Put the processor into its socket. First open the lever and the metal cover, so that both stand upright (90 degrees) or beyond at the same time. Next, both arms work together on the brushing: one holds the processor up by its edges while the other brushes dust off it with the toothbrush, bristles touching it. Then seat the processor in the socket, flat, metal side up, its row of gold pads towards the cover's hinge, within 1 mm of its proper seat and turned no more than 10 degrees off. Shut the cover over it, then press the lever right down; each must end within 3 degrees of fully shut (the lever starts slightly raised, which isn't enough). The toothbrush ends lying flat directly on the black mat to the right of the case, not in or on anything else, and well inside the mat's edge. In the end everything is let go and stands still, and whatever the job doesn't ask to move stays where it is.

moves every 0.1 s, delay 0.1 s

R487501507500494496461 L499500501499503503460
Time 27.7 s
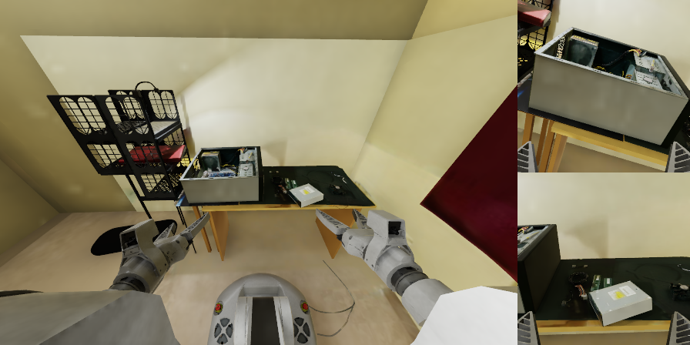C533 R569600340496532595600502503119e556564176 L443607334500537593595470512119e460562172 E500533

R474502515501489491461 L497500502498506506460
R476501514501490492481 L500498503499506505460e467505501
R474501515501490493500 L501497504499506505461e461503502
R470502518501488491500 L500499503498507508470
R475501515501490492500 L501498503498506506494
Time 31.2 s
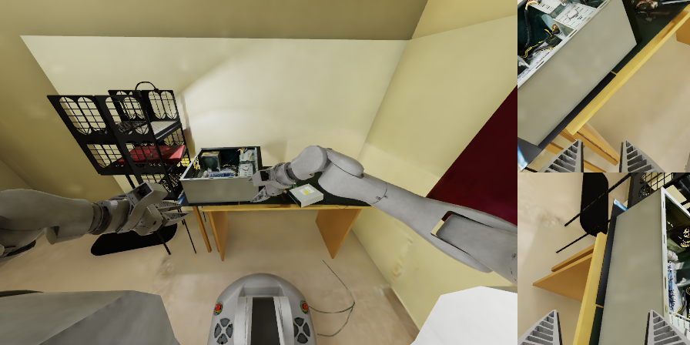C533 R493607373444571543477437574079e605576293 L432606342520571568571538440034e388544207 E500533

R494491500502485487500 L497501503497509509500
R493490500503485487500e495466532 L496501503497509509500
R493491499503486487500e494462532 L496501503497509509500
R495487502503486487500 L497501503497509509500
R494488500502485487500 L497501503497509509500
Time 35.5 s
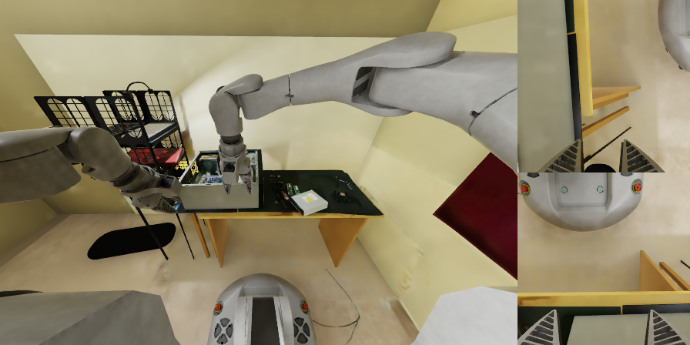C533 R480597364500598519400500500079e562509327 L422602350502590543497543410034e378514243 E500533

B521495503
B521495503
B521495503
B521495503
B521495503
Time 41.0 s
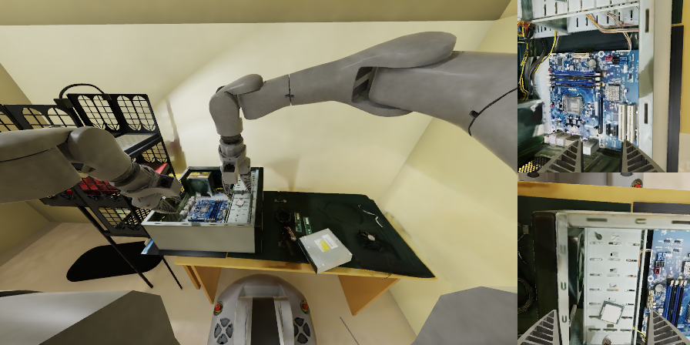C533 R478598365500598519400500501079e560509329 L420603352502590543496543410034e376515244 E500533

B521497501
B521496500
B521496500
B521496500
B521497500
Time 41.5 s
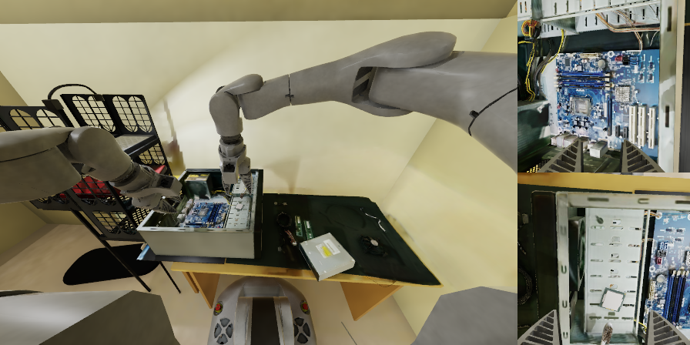C534 R483603361500598519400500500079e565514326 L425608347501590543497543410034e382519239 E500533

B522497500
B522497500
B522497500
B521497500
B521497500
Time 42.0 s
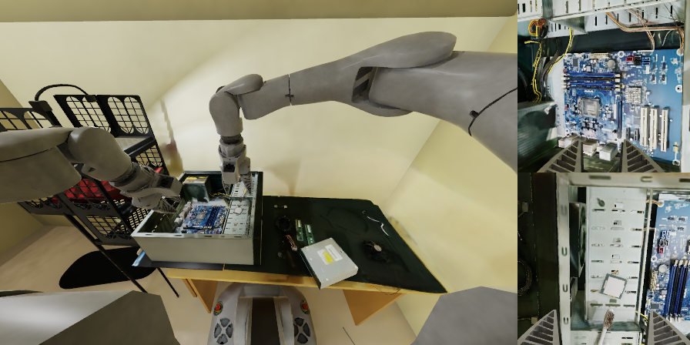C534 R481603361500598519400500500079e563514324 L423608347502590543497543410034e379520239 E500533

B521497500
B521497501
B521496500
B521496500
B521496500
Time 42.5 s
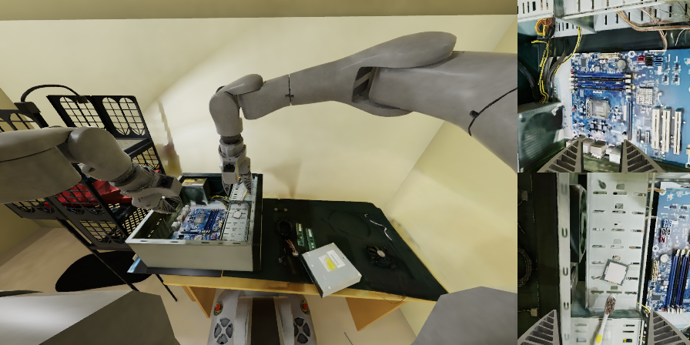C533 R482597363500598519400500500079e564509327 L424602349502590543497543410034e380514242 E500533

B521497500
B522497500
B522497500
B522497500
B522497500
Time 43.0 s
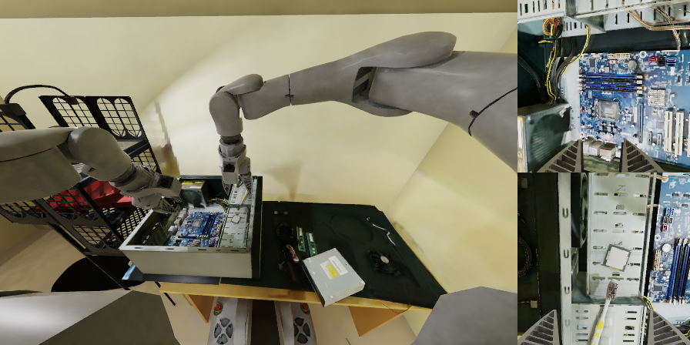C533 R482596364500598519400500498079e565508329 L424601349501590543498543410034e382513241 E500533

B521497501
B521497500
B521497500
B521497500
B521496500
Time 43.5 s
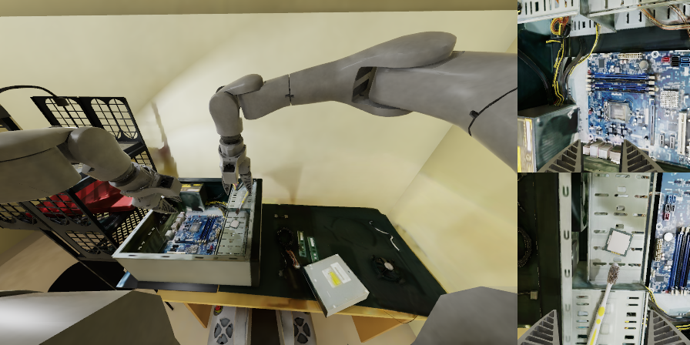C533 R481598364500598519400500500079e563510327 L423603350501590543497543410034e379515242 E500533

B521496500
B516497500
B512498500
B507498500
hold
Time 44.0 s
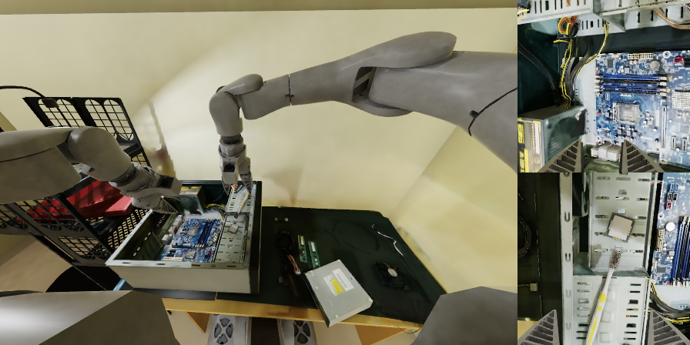C533 R482598363500598519400500501079e563510326 L423603350502590543496543410034e379515242 E500533

hold
hold
hold
R501505505500502500460 L500514501501501500500
R502509509500503500460 L501529501
R502512510500504500471e497493499 L501535499501500499500
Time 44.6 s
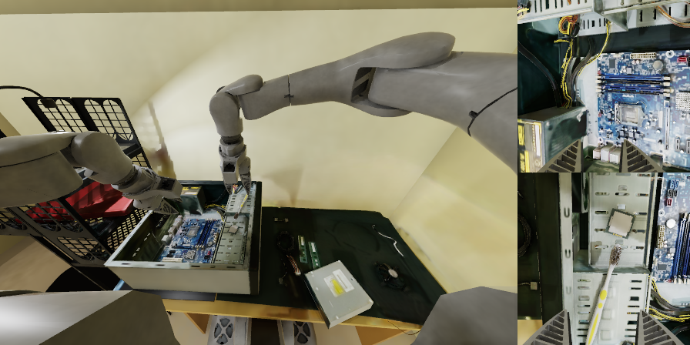C533 R478598361501598519400500502048e559509324 L420606347502590544496544410034e376515239 E500533

R502512511500504501495e495489498 L500535501502500500500
R500506514502504501500 L500536501
R501508512501504500500 L501535500501501500500
R501511511500505500500 L500535501
R502513511500505500500e491493498 L501536501502501500500
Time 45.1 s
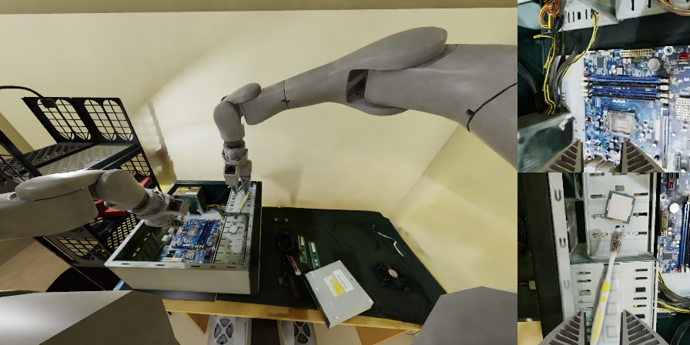C533 R479604367501598519400500509031e557508323 L420624348502589546496546411034e376518243 E500533

R502512511500504500500e490489497 L502535500
R499505514501503500500 L502535500501500499500
R500508512500504500500 L502536501
R502512509500504500500 L502529506503501500500
R502514508500504500500e492500499 L502514524506501500500
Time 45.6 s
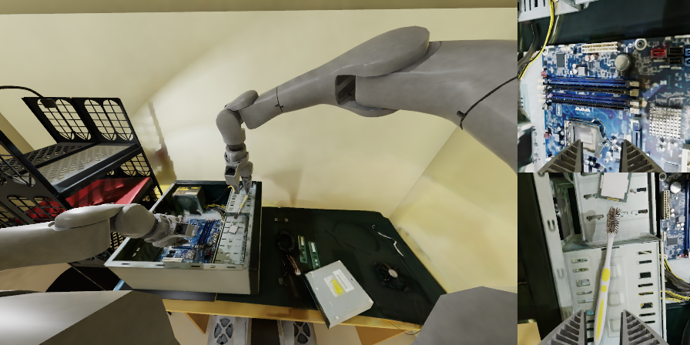C533 R480609373503598519401500516031e554508323 L420647343503589545496545411034e377523248 E500533

R502513510500505500500e490499499 L501506528506501500500
R499507511500504500500 L501498531506500500500
R499505506 L501495523505500500500
R501507502500502500500 L500494522504500500500e499514499
R502507503e496499499 L499505509e499521495
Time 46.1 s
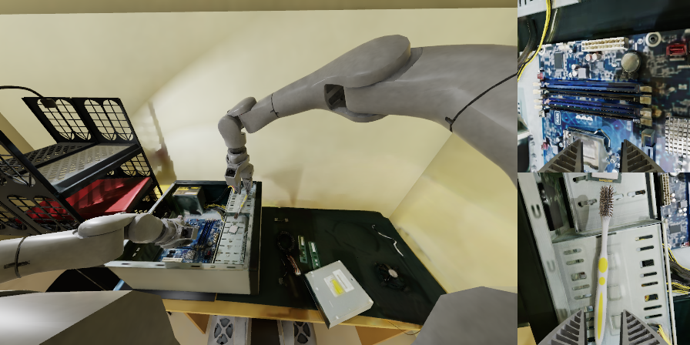C533 R481614377504598519403499523031e550509323 L420654348503588548495548413034e377531252 E500533

R502507504500502500500e495499499 L503501512
R499503504 L503502508
R499503503 L502503507e500519492
R500504502499501500500 L502504505e501523489
R501505502 L504506501
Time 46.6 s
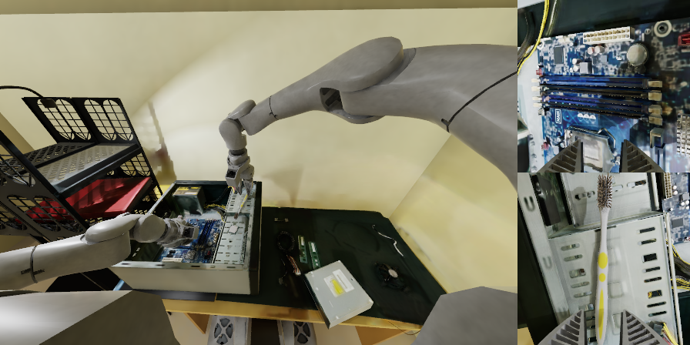C533 R481616379504598519403499525031e549510322 L420656352502587549495549413034e377539250 E500533

R501505501499502500500e496499499 L503506502
R501505500e497497499 L502504502e502517491
R499500502 L502501502e502515491
R500499500 L504502499
R500499500 L502501500
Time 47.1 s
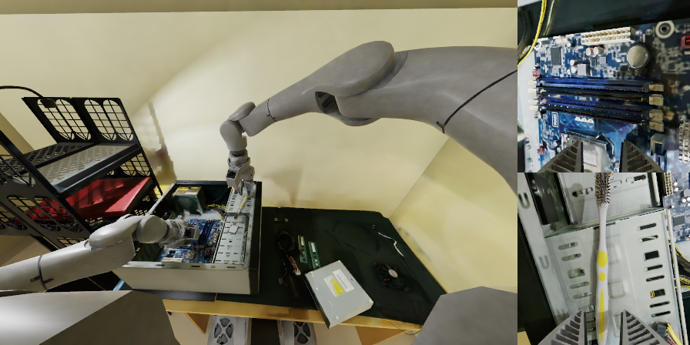C533 R482617380505598518404500527031e547510322 L420658352502587549496549413034e377546247 E500533

hold
hold
hold
R500505499 L502502502
R500509499 L502504505
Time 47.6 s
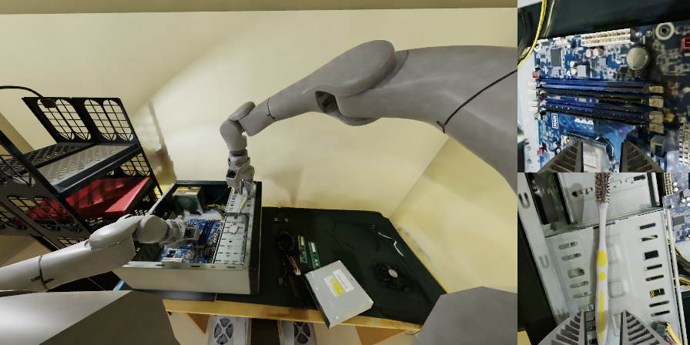C533 R482617380504598518404499527031e547510322 L421659352503587549496549413034e377547247 E500533

R500511499 L501500507
R501511499 L500498507e503513494
R501511500 L500497505e503513492
R501512500 L501497503
R500508500 L500495503
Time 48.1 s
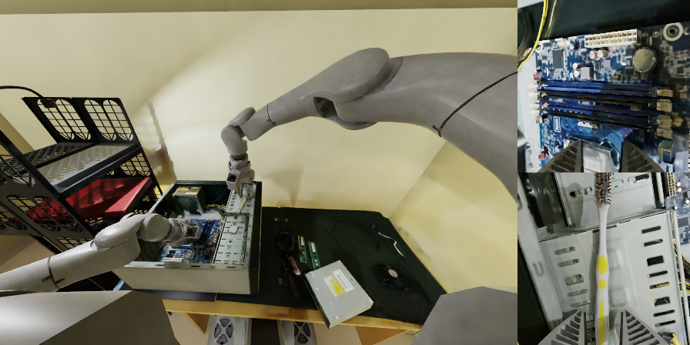C533 R482622380504598517404499527031e547512322 L421659354503587549496549413034e378551247 E500533

R500503500 L499493503
L500491504
L501491504e501505495
L501491504e501506494
L502492503
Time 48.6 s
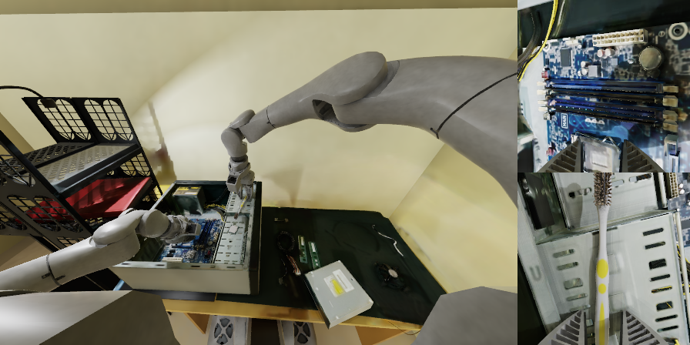C533 R482623380504598517404499527031e547513323 L420656355502587549496549413034e378551246 E500533

L502493503
L502495502
L502501499
L502505497
L502507496e502508494
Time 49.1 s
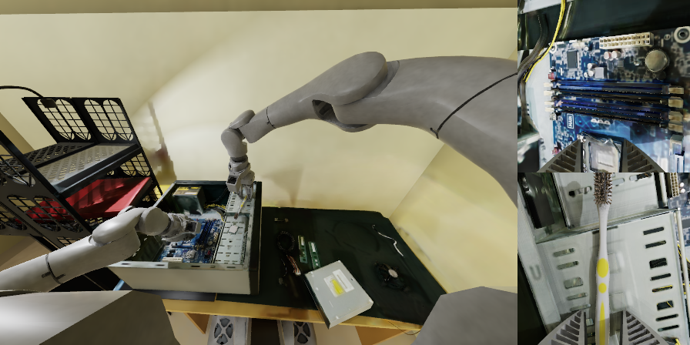C533 R482623380504598518404500527031e547513323 L421655356503587549496549413034e379552246 E500533

L501505497e502508494
L501505498
L500504502
L500505503
L500502503
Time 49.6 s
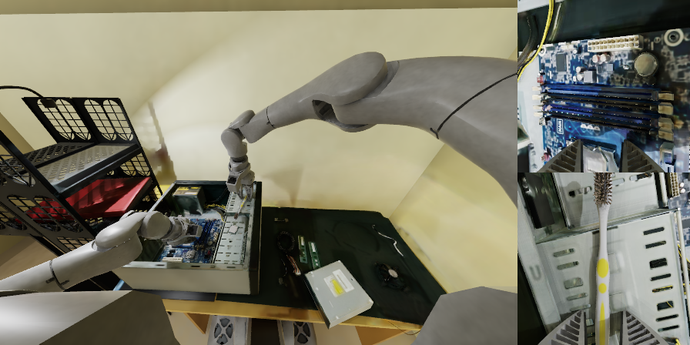C533 R482623380504598518404500527031e547513323 L422658355503587549496549413034e380555245 E500533

L500501503
L500502504
L499501504
L499499503
hold
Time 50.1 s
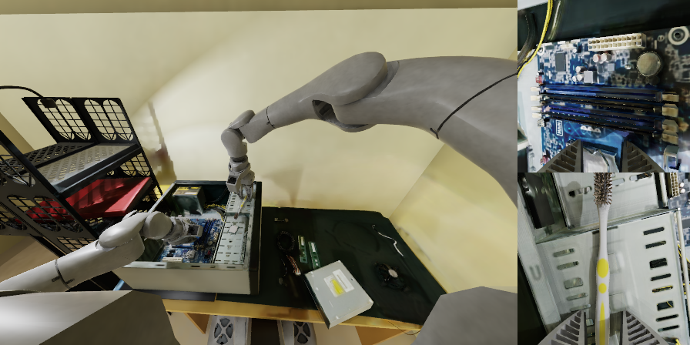C533 R482623380504598518404500527031e547513323 L422659356503587549496549413034e380556245 E500533

hold
R500500500499500500495 L500499504
R500501500499500500495 L499499507
R500501500500500500490 L499499506
R500500500500500500490 L499499504
R500500500500500500490 L500498502
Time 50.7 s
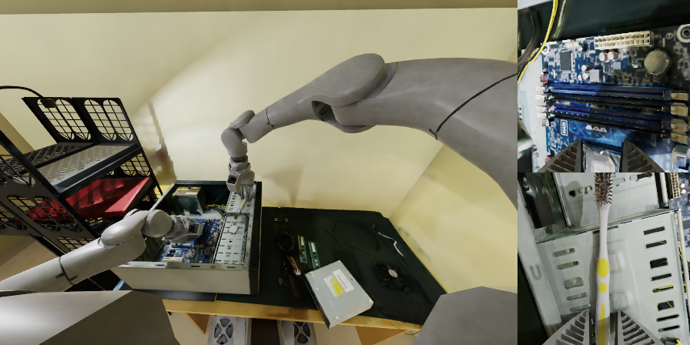C533 R482623380505598517404500527019e547514323 L421659358503587549496549413034e380556246 E500533

R500500500500500500492 L500496502
R500500500500500500494 L500495502
R500500500500500500495 L501494502
R500489500500500500495 L501492503
R500479500500500500495 L500491504
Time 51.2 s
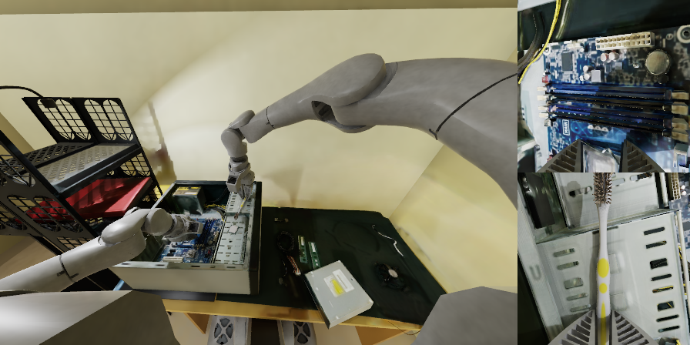C533 R482623380505598517404500527011e547513322 L422658358503587549495549413034e380556247 E500533

R507475499500501500505 L499491504
R514477497 L499491504
R525484496 L499491505
R533489495499501501500 L499491505
R529493497 L499492505
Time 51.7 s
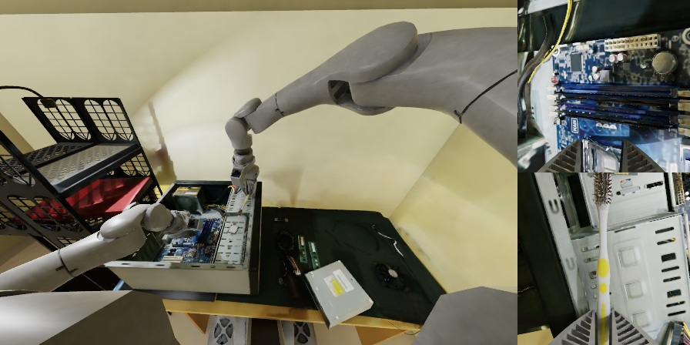C533 R488615377505599516404500527011e554505322 L421655360503587549495549413035e380555248 E500533

R529493497 L499493505
R533494495500501500500 L499492506
R528494497 L499494505
R528494497500501500500 L499495505
R533494495499501500500 L499495506
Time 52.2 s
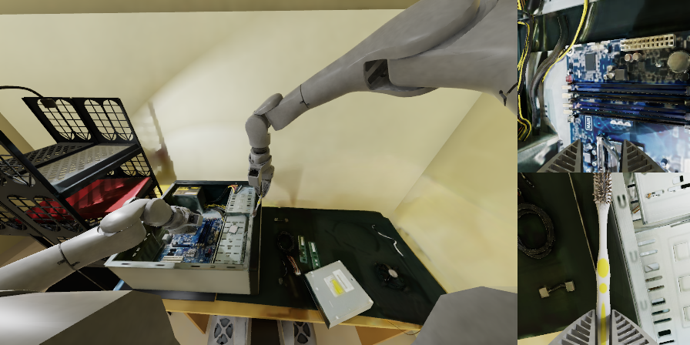C533 R503614374505599515404500528011e567497321 L421651363503587550495550413035e380554249 E500533

R528494497 L499496505
R527494496 L499495506
R532494494499501501500 L499496507
R527494495 L499496507
R512495499 L501496508
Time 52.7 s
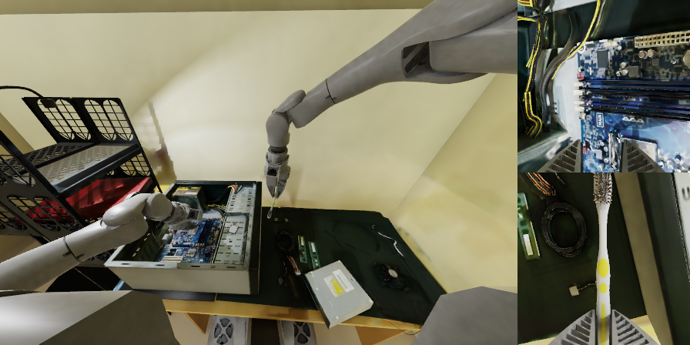C533 R518612372505599513405500530011e578493317 L421649366502587550495550413035e380555252 E500533

R502497500 L502496509
L501495512
Re504503500 L501496513
Re504503500 L501498513
L500498513
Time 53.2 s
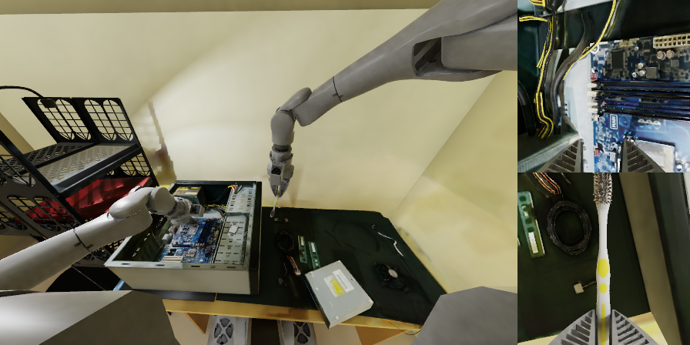C533 R520611372504599513405500530011e580492316 L421648371503587549496549413035e381556255 E500533

L500499512
L500499510
L500499507
L500500505
L500497497
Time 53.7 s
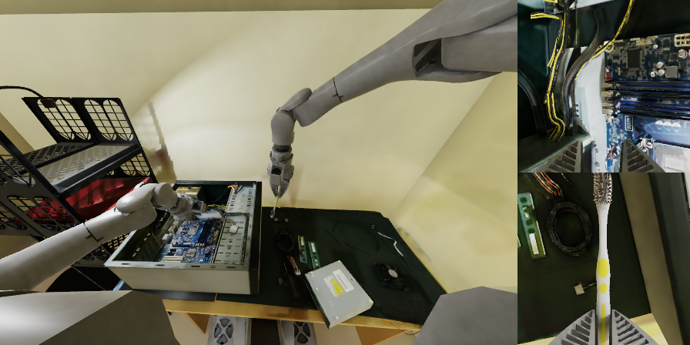C533 R520611372504599513405500530011e581492316 L421648375503587549496549413035e382557258 E500533

L501492491e494488496
L501485487e492483494
L498481489
L498487490
L499491491
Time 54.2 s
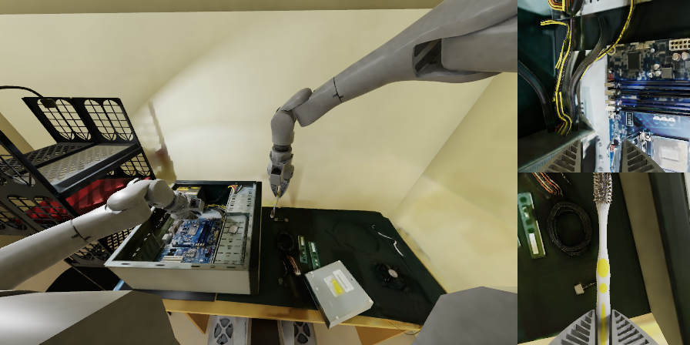C533 R520611372504599513405500530011e581492316 L421641372503587550495550414035e380552257 E500533

L500491492
L500491493
L500493493
L500494494
L500495495
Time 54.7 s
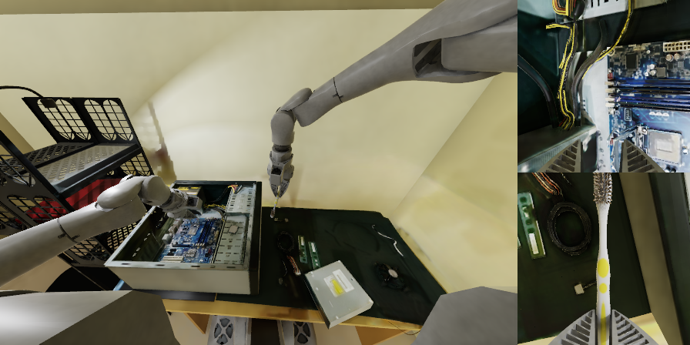C533 R520611372504599513405500530011e581492316 L421637370503587550495550413035e378549255 E500533

L500495495
L500496495
L501496495
L501497496
L500499497
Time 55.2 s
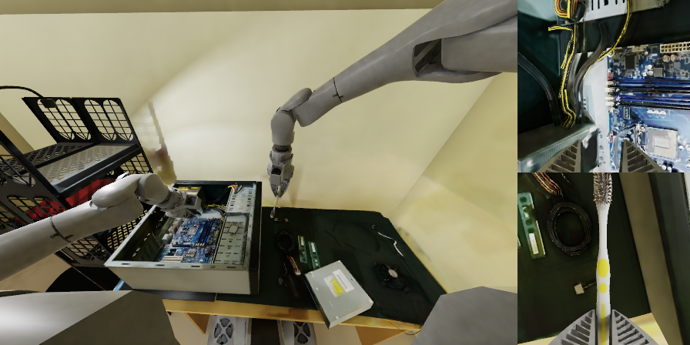C533 R520611372504599513405500530011e581492316 L421634368503587550495550413035e378547254 E500533

L500500498
hold
hold
hold
hold
hold
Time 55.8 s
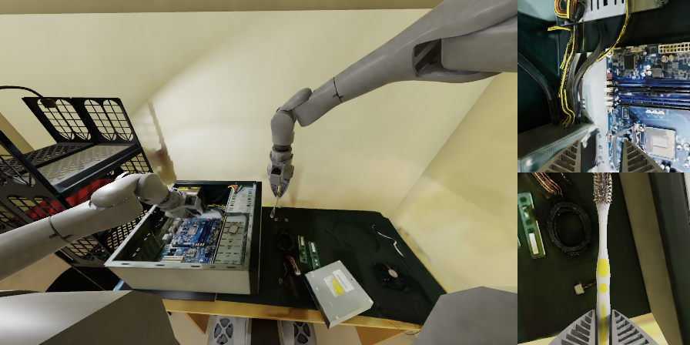C533 R520611372504599513405500530011e581492316 L421634368503587549496549413035e378546254 E500533

hold
L505495498499507502509
L509491495498515504509
L510490494497519506505
L509492492496520506500
L509489496496520506500
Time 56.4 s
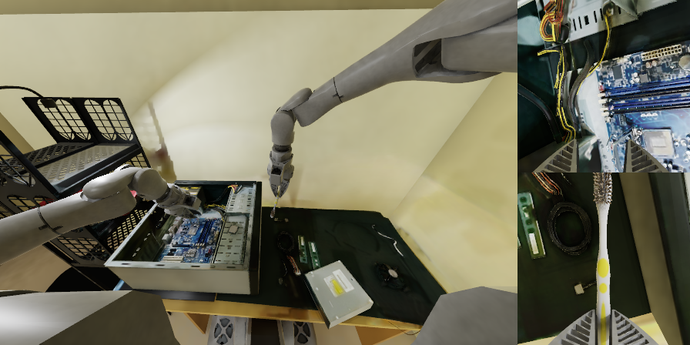C533 R520611372504599513405500530011e581492316 L425631366508589545476546414042e377541254 E500533

L508488496497519506500e500493508
L509486498498519506500e501497508
L510488498497519506500
L510486499497519506500
L510482502499519505500
